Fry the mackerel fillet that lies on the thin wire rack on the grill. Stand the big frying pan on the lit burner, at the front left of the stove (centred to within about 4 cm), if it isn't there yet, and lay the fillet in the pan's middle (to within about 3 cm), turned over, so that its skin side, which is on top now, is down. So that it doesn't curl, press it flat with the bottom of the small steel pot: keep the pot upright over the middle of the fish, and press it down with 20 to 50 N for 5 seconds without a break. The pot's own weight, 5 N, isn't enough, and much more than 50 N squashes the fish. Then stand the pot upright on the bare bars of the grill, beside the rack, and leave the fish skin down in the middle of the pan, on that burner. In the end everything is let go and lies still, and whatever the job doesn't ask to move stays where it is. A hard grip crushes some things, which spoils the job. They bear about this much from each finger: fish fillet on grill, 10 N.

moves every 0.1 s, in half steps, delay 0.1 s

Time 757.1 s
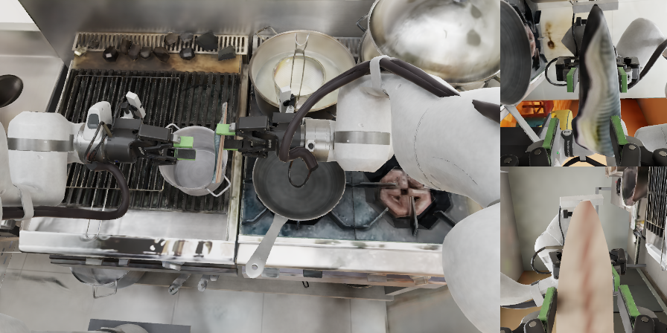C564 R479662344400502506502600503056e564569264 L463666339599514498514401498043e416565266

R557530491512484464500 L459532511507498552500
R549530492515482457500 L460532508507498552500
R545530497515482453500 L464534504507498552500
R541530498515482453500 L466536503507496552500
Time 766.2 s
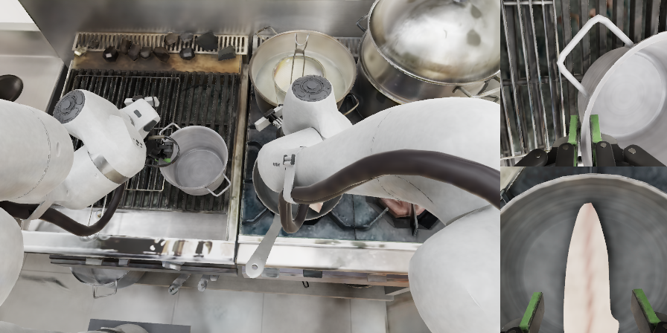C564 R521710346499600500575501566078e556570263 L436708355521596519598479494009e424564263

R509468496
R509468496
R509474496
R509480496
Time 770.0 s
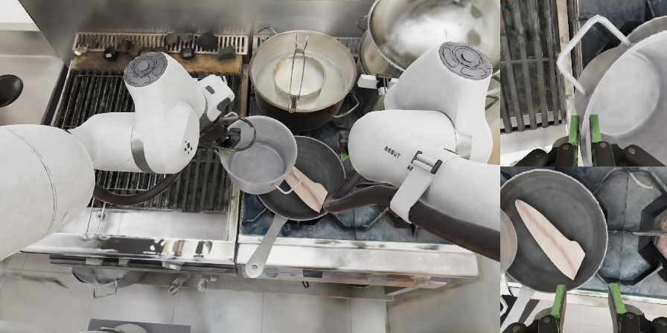C564 R551674338484598511599517499039e578560224 L480684347523597512597478493009e428561246

R493494508506508508500 L583470498
R490498511505504506500 L590470498
R489498514505504506500 L591472497
R489498514505504506500 L583472498503498501491
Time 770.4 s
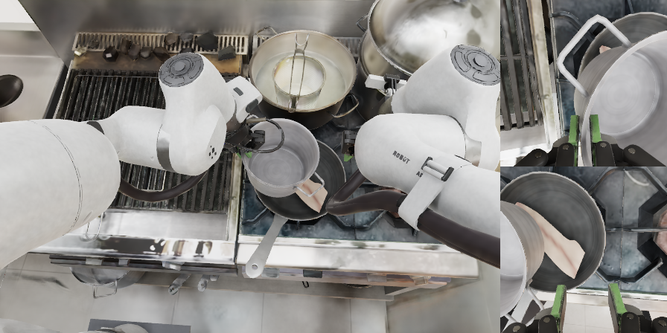C564 R551672337482598513598518495039e579560221 L494684345522597511598479494009e431562250

R490498511503502505500 L571486500
R493500508 L556502502
R494502505 L534518506505496502491
R495502504 L519524509505496502491
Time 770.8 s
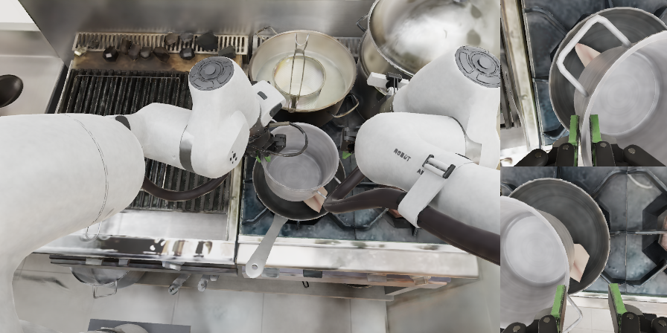C564 R551672338480597515598521493039e579560221 L503688344522597509597478494009e434563255

R497502504 L511520510507496501491
R495512504 L507502510507498501491
R496520506 L506484508507498501491
R494524507 L505468506508498503491
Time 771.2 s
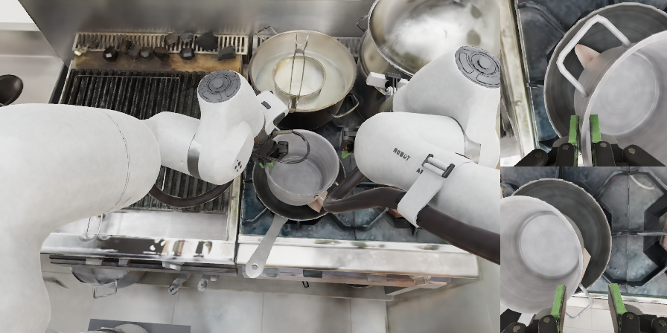C564 R550672338480597515598521494039e579560222 L504695344522597509597478494009e435565261

R496526506 L506460508510498502491
R498524505 L506458508510498502491
R497522504 L505458506507498501491
R497522504 L504462503507498501491
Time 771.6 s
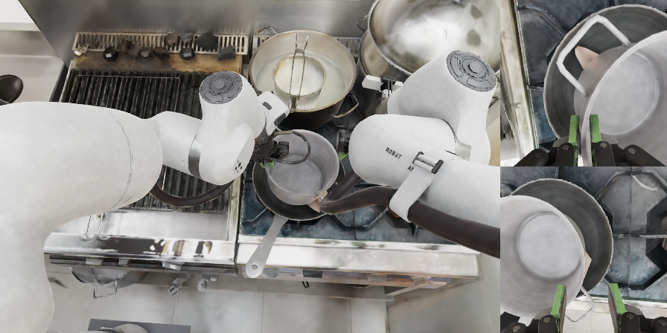C564 R549675339480597515598521494039e578560225 L504695345522597510598479494009e435565261

R497520504 L499470498
R499516503 L493480494
R501510502 L489492492
R503506501 L487502491
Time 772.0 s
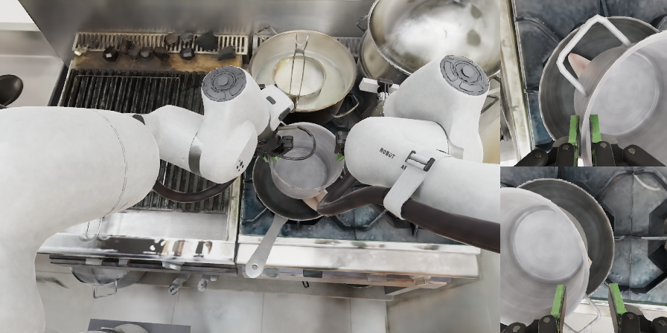C564 R549678340480597515598521494039e577560227 L506689346522597514597478494009e435564258

L487508491
L491508495
L494506501
hold
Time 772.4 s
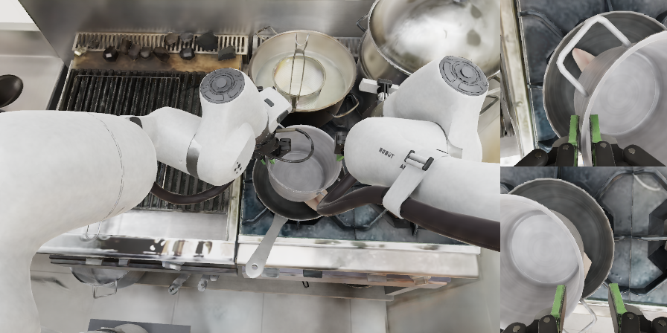C564 R549678340480597515598521494039e577560227 L504691345521597513598479495009e435564257

hold
L504498503
L505498502
L505498502
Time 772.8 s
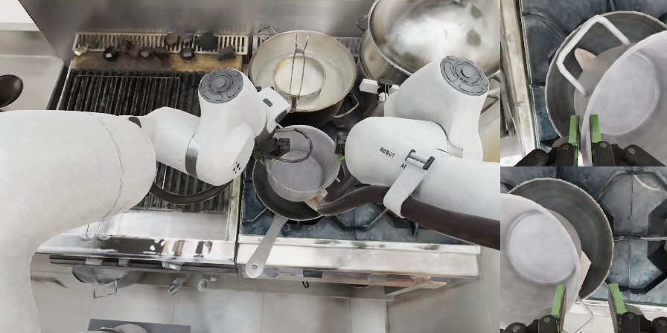C564 R549678340480597515598521494039e577560227 L504691345521597513598479495009e434564258

L504498503
L502498504
L502498504
L502498504
L502498504
L504514503
L505528502
L505530502
L507540501
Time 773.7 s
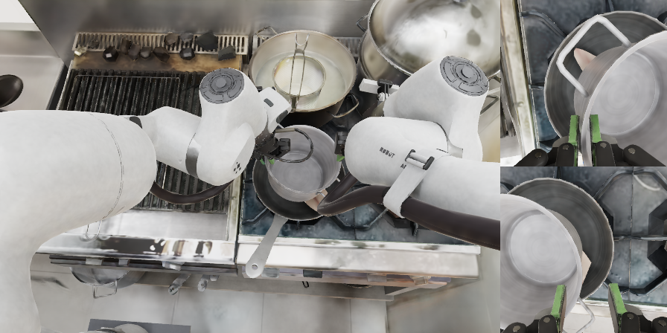C564 R549678340480597515598521494039e577560227 L504691345521597513598480494009e435564258

L508544503
L509542505
L508542503
L508540503
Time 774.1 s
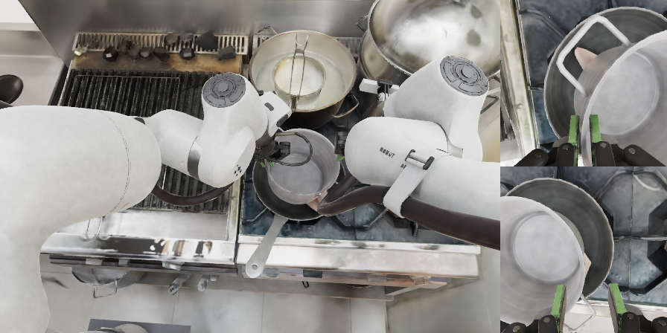C564 R549678340480597515598521494039e577560227 L504694345521597512598480493009e435565260

L508536503
L508536503
L507538501
L507542501
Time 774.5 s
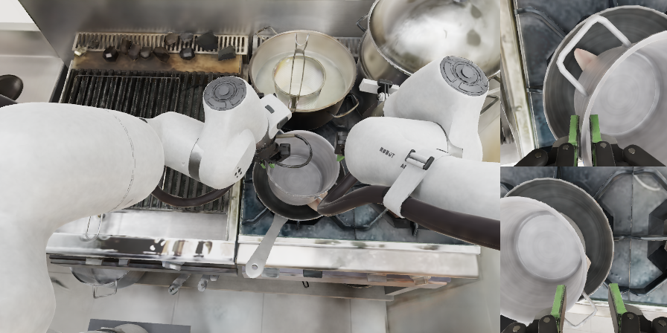C564 R549678340480597515598521494039e577560227 L505696345521597512598480493009e436565262

L507540501
L506540499
L505538497
L507538497
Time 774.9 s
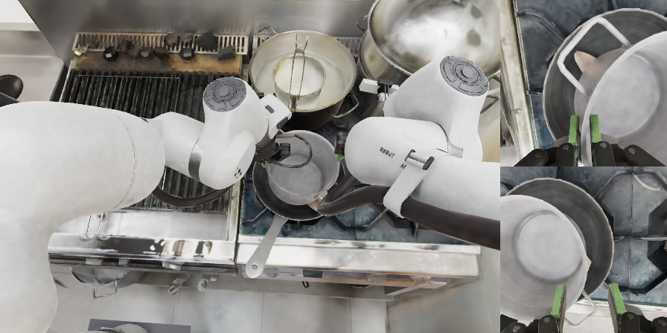C564 R549678340480597515598521494039e577560227 L505696346521597513598480493009e436566263

L506538495
L506536493
L506532489
L508524483
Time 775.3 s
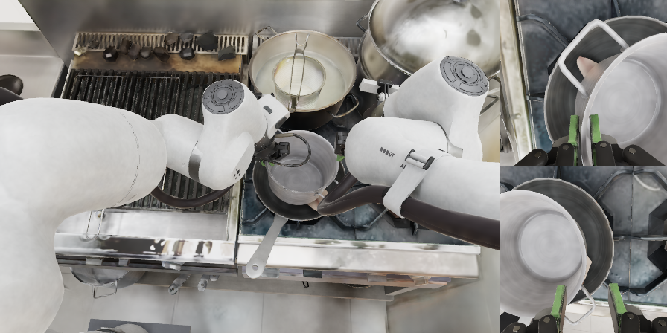C564 R549678340480597515598521494039e577560227 L504699348522596515598479495009e436566264

L509520481
L509518478
L509518478
L509518478
L509518478
L509518478
L509518478
L509518478
L509518478
R492528506 L509518478
R484556512501500502500 L509518478
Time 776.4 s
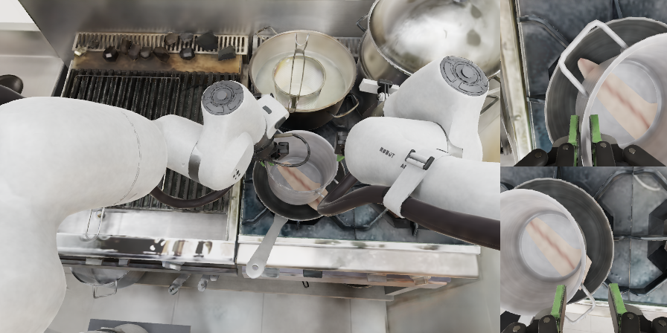C564 R549679340480597515598521494039e577560229 L504699348522596515598479495009e436566265

R480570514 L509518478
R481580516 L509518478
R483576517 L509518478
R485564516 L509518478
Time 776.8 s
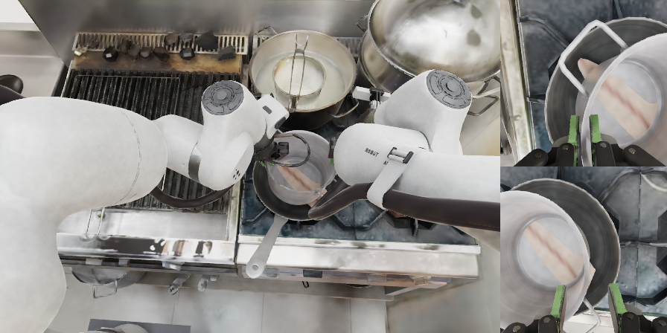C564 R546688341479597515597522494039e574560235 L504699348522596515598479495009e436566265

R487554515 L509518478
R487542515 L509518478495502503491
R488534517 L509518478495502503491
R490522516 L509518478495502503491
